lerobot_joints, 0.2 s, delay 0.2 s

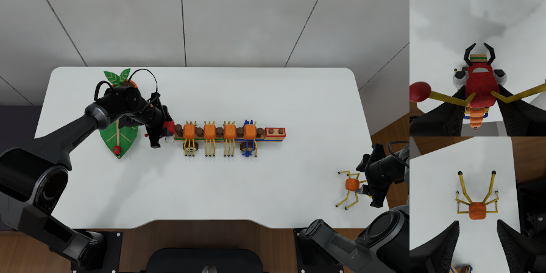R joints -46 77 -44 0 60 64, 156 -448 135, 1 1 -100, -96 28 -1, 58. L joints -23 105 -69 -20 47 -104, 332 100 119, 6 -39 -92, 100 3 5, 40. Camera -1 -1 854, 38 -1 -93, -2 -100 1
{"right_j1.pos": -45.6, "right_j2.pos": 77.4, "right_j3.pos": -44.1, "right_j4.pos": -0.1, "right_j5.pos": 60.4, "right_j6.pos": 63.6, "right_grip.pos": 58, "left_j1.pos": -23.0, "left_j2.pos": 105.3, "left_j3.pos": -68.7, "left_j4.pos": -19.6, "left_j5.pos": 47.1, "left_j6.pos": -104.1, "left_grip.pos": 41}

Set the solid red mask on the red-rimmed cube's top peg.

{"right_j1.pos": -45.6, "right_j2.pos": 77.4, "right_j3.pos": -44.1, "right_j4.pos": -0.1, "right_j5.pos": 60.4, "right_j6.pos": 63.6, "right_grip.pos": 59, "left_j1.pos": -22.8, "left_j2.pos": 105.2, "left_j3.pos": -68.7, "left_j4.pos": -19.6, "left_j5.pos": 47.3, "left_j6.pos": -104.0, "left_grip.pos": 56}
